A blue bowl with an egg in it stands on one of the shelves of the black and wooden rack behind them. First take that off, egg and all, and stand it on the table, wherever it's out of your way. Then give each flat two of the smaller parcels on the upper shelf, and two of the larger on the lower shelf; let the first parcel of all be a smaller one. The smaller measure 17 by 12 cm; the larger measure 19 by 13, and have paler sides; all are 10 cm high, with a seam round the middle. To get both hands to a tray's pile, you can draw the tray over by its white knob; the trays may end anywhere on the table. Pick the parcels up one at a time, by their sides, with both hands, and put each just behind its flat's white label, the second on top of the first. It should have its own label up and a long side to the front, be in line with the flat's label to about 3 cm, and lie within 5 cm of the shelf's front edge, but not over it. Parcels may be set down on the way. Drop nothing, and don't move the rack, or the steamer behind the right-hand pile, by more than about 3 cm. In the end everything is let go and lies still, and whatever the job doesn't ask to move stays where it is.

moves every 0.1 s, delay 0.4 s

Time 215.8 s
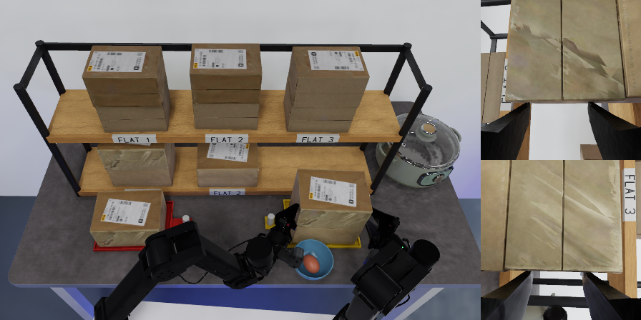C552 R597734385460508591500400509050 L546729387556492583501600510058

R467484488502480502500 L528484473502519500500
R467480488502480502500 L528480473502519501500
R468485488502480503500 L528485473503519501500
R468493487501480503500 L528492472503519501500
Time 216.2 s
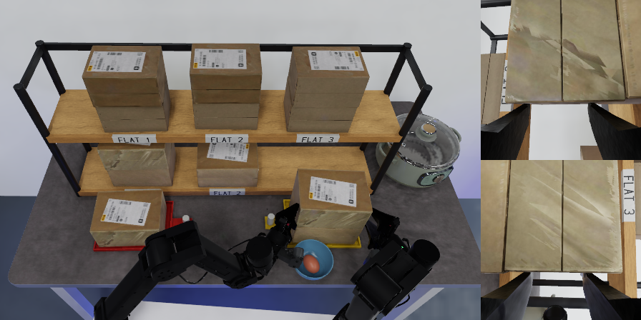C552 R597733385460508591501400509050 L547729387556492582501600510058

R468497487501479502500 L528497472502519501500
R468497487500479502500 L528496472502519501500
R467497487501479502500 L528497472502519501500
R467497487501480502500 L528496472503519501500
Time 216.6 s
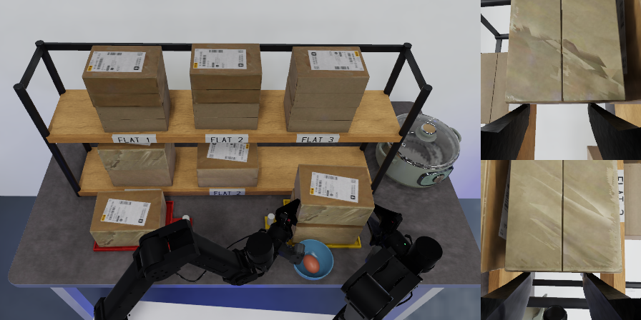C552 R597728386460507591501400508050 L546724388556491582501600510058

R468496487502480502500 L528496472503519500500
R468496488501480502500 L528496472503519500500
R468496488501480502500 L528496472503519500500
R468496488501480502500 L528496472503519501500
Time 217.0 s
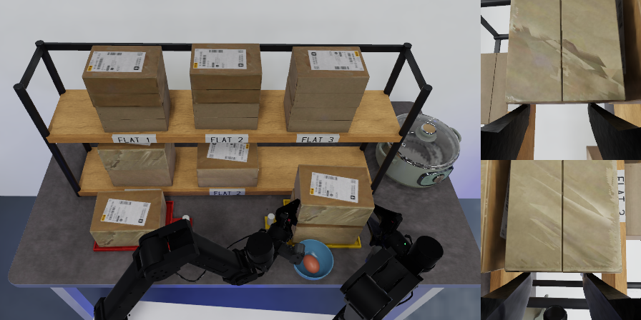C552 R597729385459508591501400509050 L547725388556492582501600509058

R468497488502480502500 L528496472503519501500
R468496488502480502500 L528496472503519501500
R467495488502480502500 L528496472503519500500
R467495488502480502500 L528495472503519500500
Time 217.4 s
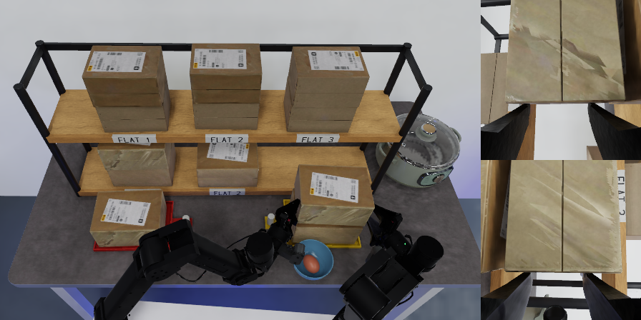C552 R597729385460508591501400509050 L547725388556492582501600509058

R459493492502479502500 L520493476503519500500
R452491497502478502500 L512491481502519501500
R443487502502477502500 L504487486503519501500
R441486505501479501500 L502487488503520501500
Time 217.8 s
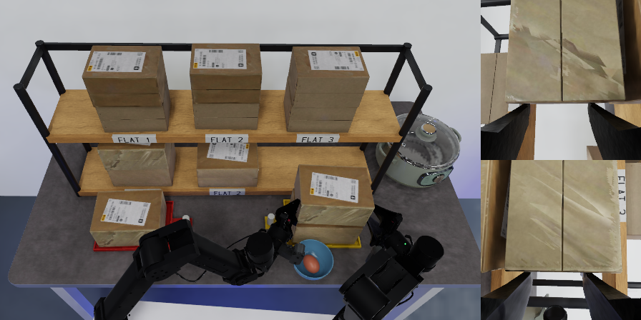C552 R597729385460508591501400509050 L546725388556492582501600509058

R440485505501480501500 L501487488503520500500
R441486505501480501500 L501488488503521501500
R441487506502480501500 L502489488503521501500
R441487506502481501500 L502489488503521501500
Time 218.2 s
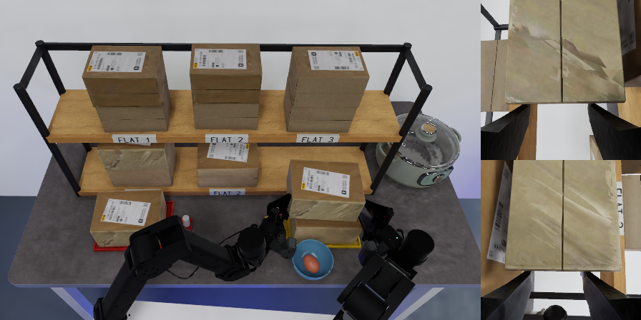C552 R589726389455508589501400509050 L539722392554492584500600509058

R442488507502481501500 L503492489502521501500
R442489508503481501500 L504492490503521501500
R443491508503481501500 L505495491503520501500
R443490508503482501500 L505495492503520500500
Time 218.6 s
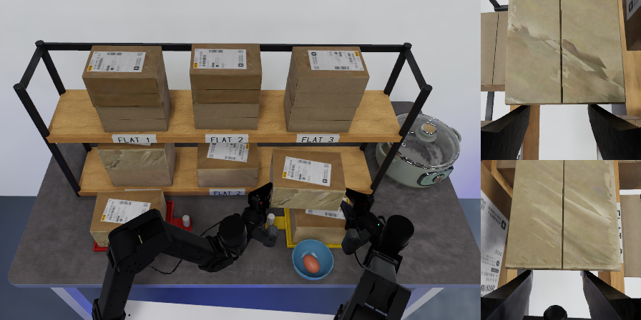C552 R577723395452508587500400509050 L526719398552492585500600510058

R442489509504482501500 L505495493503521500500
R442489509505482501500 L505494494503521500500
R441488508505482502500 L505495494503520500500
R441488507505483502500 L506494494503520500500
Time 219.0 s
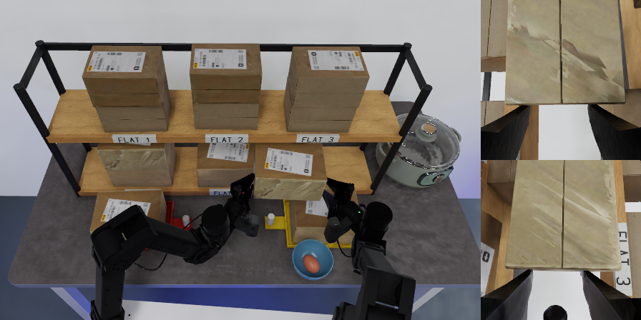C552 R565722403449509585500401510050 L515718405550492586499600509058

R440487506505483502500 L505494494503520500500
R440486506505483501500 L506494494503521500500
R439486506505484501500 L506494495502521500500
R439487505505484502500 L506495495502521500500
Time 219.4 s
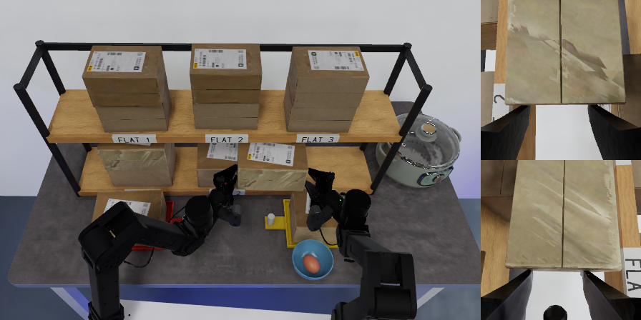C552 R553723411447509584500401511050 L503718412548492587499600510058

R438489504504484502500 L506497495502521500500
R438489504504484502500 L507497496502521500500
R438490504505484502500 L507498496502520500500
R438492503505484502500 L508500497502520500500
